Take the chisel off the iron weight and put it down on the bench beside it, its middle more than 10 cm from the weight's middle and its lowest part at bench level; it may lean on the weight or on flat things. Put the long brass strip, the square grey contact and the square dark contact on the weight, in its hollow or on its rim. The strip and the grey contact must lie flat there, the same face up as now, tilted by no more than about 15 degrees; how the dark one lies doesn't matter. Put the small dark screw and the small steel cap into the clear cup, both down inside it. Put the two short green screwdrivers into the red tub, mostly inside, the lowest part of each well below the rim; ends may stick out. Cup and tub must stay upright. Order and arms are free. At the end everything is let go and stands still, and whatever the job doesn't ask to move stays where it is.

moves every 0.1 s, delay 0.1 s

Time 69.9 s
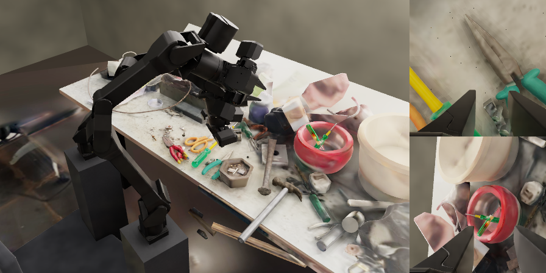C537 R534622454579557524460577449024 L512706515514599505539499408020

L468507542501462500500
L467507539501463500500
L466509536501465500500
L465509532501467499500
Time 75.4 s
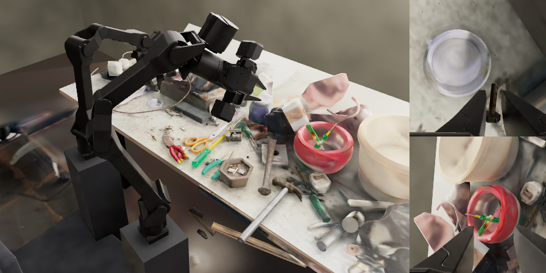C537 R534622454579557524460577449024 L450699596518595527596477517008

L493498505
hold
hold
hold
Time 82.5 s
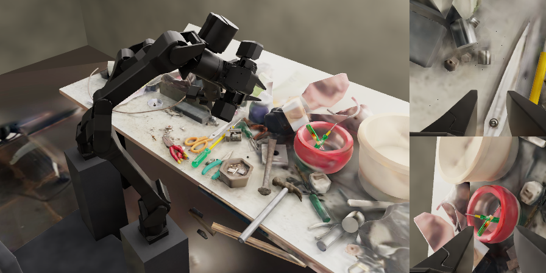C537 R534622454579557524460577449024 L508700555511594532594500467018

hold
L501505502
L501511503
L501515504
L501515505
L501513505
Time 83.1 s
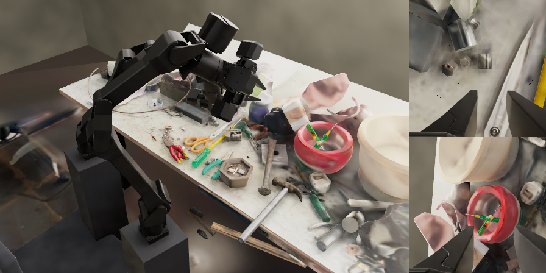C537 R534622454579557524460577449024 L509705557511594532594500467018

L501514505
L502514504
L502514505
L501514504
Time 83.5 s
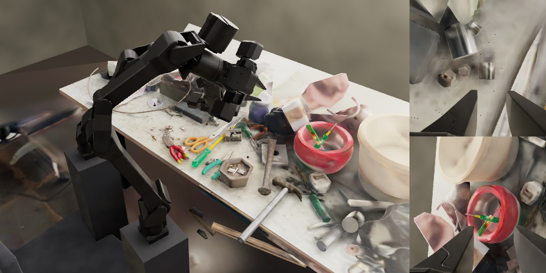C537 R534622454579557524460577449024 L510710558511594532595500467018

L501513505500501500500
L501514504
L502513504
L502514504
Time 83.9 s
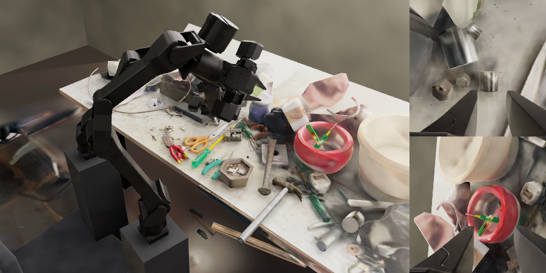C537 R534622454579557524460577449024 L510715560511594532594500466018

L501513504
L501511503
L501508503
L500505502499500500482
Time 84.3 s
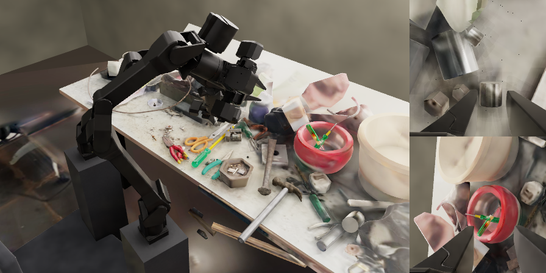C537 R534622454579557524460577449024 L510719562511594532594500466018

L500502500499500500482
L500501499500500500490
L500501500500500500490
L500501500500500500490
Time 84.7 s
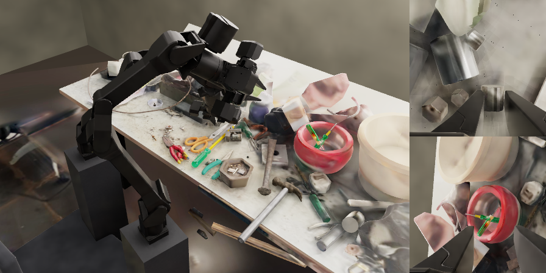C537 R534622454579557524460577449024 L511720562512594532594500467011

L499495498
L498490495
L498486495
L499485496
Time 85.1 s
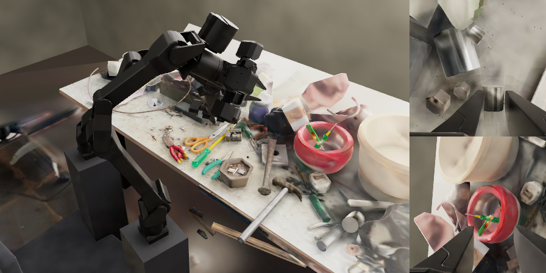C537 R534622454579557524460577449024 L510717561511594531594500466011

L499485496
L498486496
L498485495
L498485496
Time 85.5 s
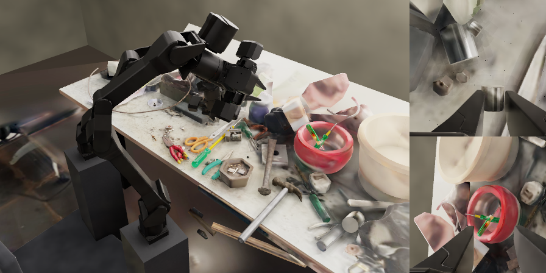C537 R534622454579557524460577449024 L509712559511594531594500466011

L498485495
L499485496
L498485495
L498484496
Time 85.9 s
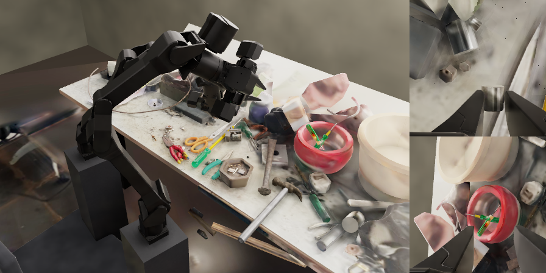C537 R534622454579557524460577449024 L509706557511594531594500466011

L498485496
L499485496
L500491497
L500497499
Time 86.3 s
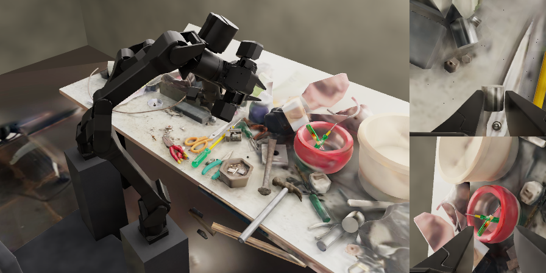C537 R534622454579557524460577449024 L508701555511594531594500466011

hold
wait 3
L496498506
L486496520498500500490
L470495539
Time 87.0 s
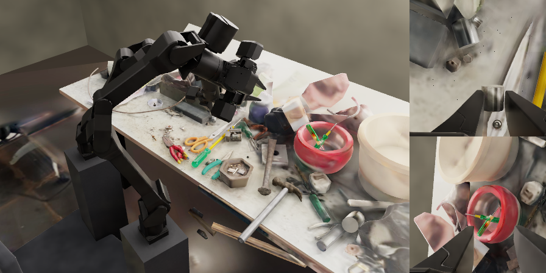C537 R534622454579557524460577449024 L506700558512594531594499467011

L453494552497500500490
L439494557497499499490
L428494555497499498490
L422496547498500498490
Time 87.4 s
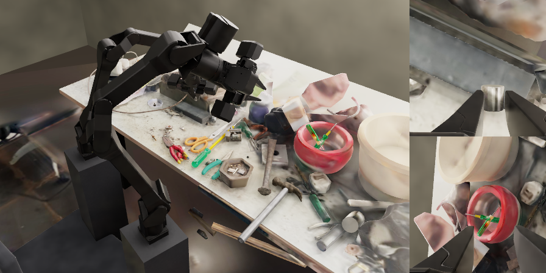C537 R534622454579557524460577449024 L483697580513596527595496468011

L422499536499500497490
L427502526501500497490
L438504516502500497490
L453503509502501498490
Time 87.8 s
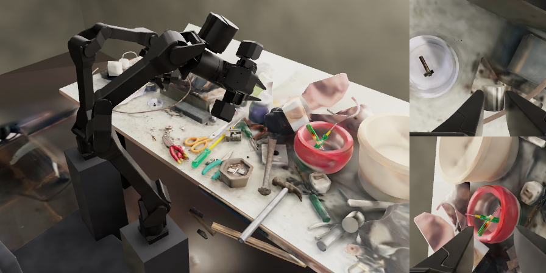C537 R534622454579557524460577449024 L456697590516595527595493469011

L471502503
L489500500
L498500500
hold
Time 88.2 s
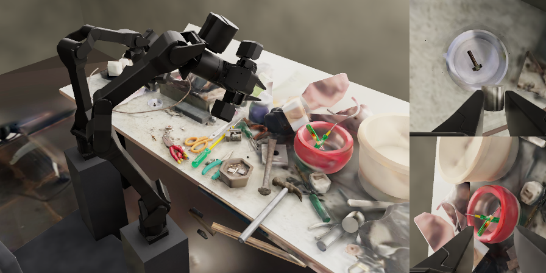C537 R534622454579557524460577449024 L446697592518594528594492468011

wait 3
L501505502
L503510503
L502513504
L502513505
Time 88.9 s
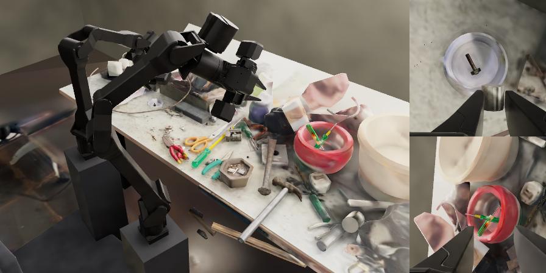C537 R534622454579557524460577449024 L447700593518594528594492468011

L503513504
L503513504
L502513505
L502513505
